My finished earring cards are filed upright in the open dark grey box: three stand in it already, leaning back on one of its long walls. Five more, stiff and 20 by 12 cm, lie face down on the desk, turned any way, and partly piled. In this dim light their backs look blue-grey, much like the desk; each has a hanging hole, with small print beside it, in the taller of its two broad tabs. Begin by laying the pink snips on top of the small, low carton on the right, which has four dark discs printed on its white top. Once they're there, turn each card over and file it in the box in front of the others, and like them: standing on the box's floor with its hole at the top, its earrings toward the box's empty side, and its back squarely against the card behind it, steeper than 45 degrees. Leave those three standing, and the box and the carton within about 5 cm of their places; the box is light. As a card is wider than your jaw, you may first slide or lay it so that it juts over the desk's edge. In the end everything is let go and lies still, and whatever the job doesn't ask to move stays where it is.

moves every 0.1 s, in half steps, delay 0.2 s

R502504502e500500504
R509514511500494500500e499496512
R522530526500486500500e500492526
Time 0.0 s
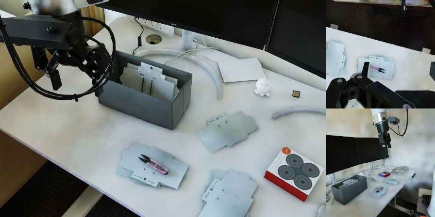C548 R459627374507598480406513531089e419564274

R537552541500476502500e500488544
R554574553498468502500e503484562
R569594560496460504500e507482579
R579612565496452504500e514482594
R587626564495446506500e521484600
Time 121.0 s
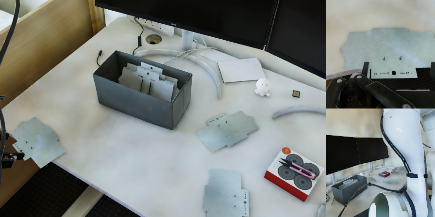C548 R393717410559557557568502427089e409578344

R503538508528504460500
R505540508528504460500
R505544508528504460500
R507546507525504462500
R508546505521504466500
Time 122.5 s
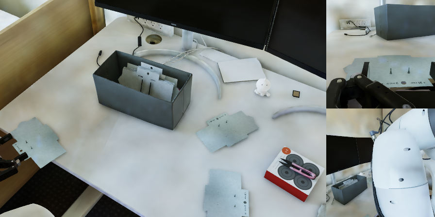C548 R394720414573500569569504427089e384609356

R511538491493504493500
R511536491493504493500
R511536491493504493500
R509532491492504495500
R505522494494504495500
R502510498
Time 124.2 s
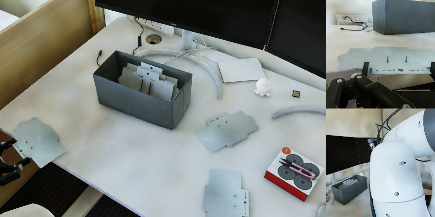C548 R395725413574500567567499426089e383613358

hold
hold
hold
hold
hold
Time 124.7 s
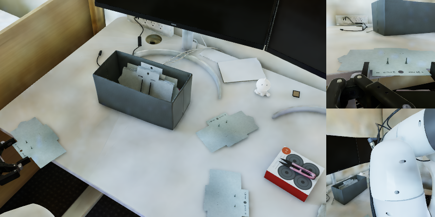C548 R395724413574499567567500426089e384613358

hold
hold
R500502500500500502479
R500502502500500500479
R502502502500500500482
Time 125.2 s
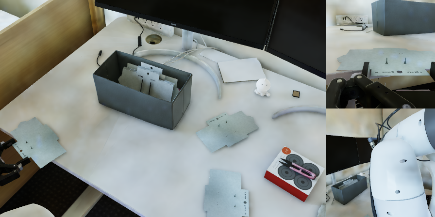C548 R395724413574500567567499426088e384613358

R502502502500500500489
R502502502500500500489
R502502502500500500489
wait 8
R502480502495498506490
R505460507491498509490
R515432513482498521490
R524408520473498528490
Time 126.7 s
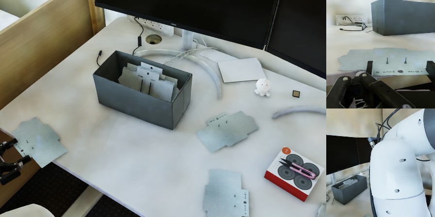C548 R396723413574501567567500426080e387608357

R536394525469498535490
R546386526467496537490
R554386523467494537490
R559390517467492535490
R563396512467492533490
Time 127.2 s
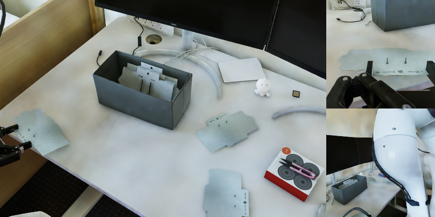C548 R399712418573526564566501425080e400589351

R565400510467494533490
R567402510467494533490
R569404512469494533490
R569408514471494530490
R569416516473494528490
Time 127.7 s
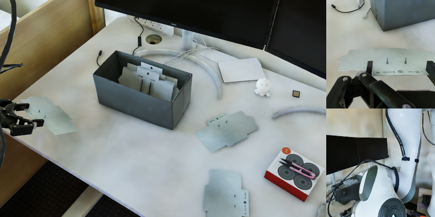C548 R411696424561556556568500427080e418568330

R565426516476494526490
R561434517478494524490
R559442519478494522490
R557446519480494520490
R556450521482492519490
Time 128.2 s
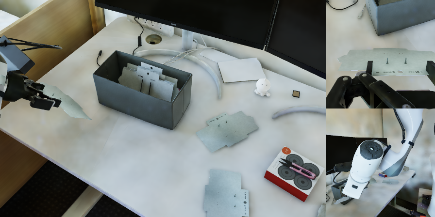C548 R424682428548575546570500429080e425562312

R556452525482492517490
R560452529482492517490
R559454533482492517490
R563456538482492517490
R565458538482490517490
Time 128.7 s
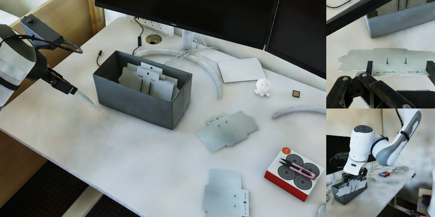C548 R435673431537585538572499431080e427561307

R567462538483490515490
R569466538481490514490
R571472540479490514490
R570476544477490514490
R576484549475488514490
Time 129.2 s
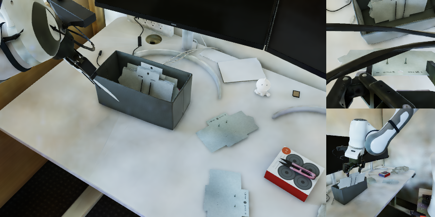C548 R449665436526591532576501435080e430561307

R578488553475488516490
R554496545479490512490
R556502551479488512490
R558508553475486514490
R546508546477488512490
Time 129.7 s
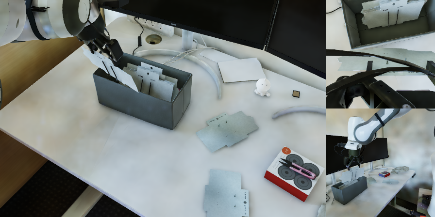C548 R464660442516596523580501440080e433562315

R554514553477488514490
R555520557475486516490
R551528557474486518490
R547534556474488518490
R539544556475488516490
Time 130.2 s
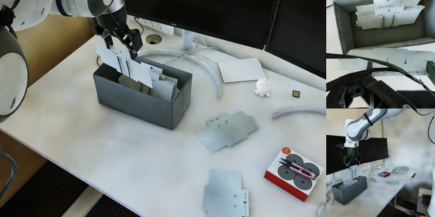C548 R474660447509599513584499445080e437566326

R531550557474486518490
R527566559472486518490
R533578559470486517490
R528568551477490516490
R522580550479490514490
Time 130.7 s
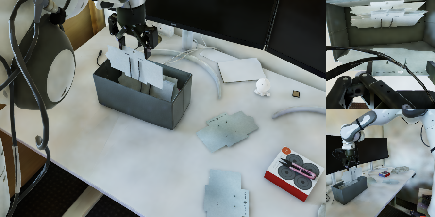C548 R482668454501600498588498452080e448576342

R516586546479492514490
R511580539481492512490
R509586535483494511490
R507586531487494509490
R506576525487496507490e544592546
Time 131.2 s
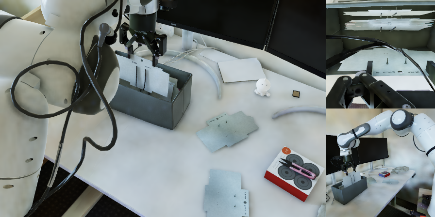C548 R485681459495599488590499456080e458589353

R504568518489496507490e541582536
R503556514491500507490
R503550510493502505490
R501536506494504503490
R497532506494502503490e525546514
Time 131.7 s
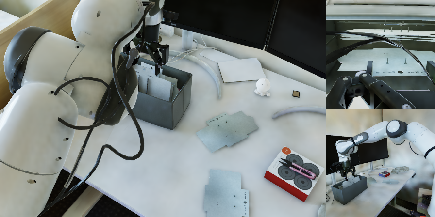C548 R486693463493598484591499459080e464600359

R495528506494502501490e527546512
R496530504494504503490
R500528502494504503490
R500528500494504503490
R498528500494504503490
